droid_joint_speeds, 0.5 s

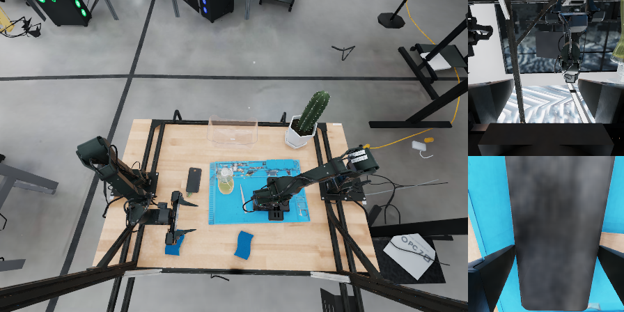R joints 14 106 62 -46 0 14, -75 -160 36, -1 0 -100, 100 -1 -1, 79. L joints -55 84 17 68 -56 2, -171 165 192, 1 -100 0, 100 1 2, 80. Camera -247 24 929, 41 0 -91, 2 -100 1

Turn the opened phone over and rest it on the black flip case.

[0.02, -0.27, 0.11, -0.31, 0.03, 0.01, 0.00, 0.00, 0.00, 0.00, 0.00, 0.00, 0.00, 0.00]
